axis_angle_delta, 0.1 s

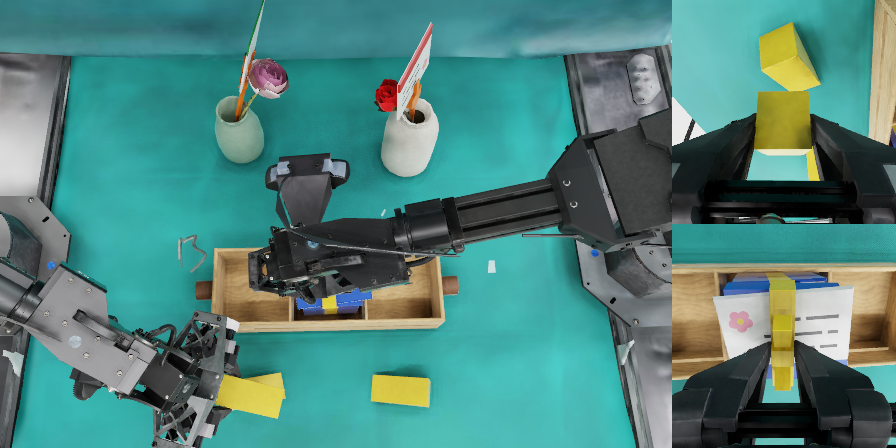R -43 -2 125, 17 -14 -98, 1 -99 14, 16. L -184 123 106, -6 -26 -96, 97 -24 0, 36. Camera -222 0 827, 33 -2 -94, -1 -100 2

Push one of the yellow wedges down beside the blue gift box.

right position: 0.6 -0.2 -0.5; rotation: 0.58 0.81 0.02 3.0; gripper: 0.0
left position: 0.0 0.0 0.0; rotation: 0.54 0.84 -0.05 0.1; gripper: 2.4
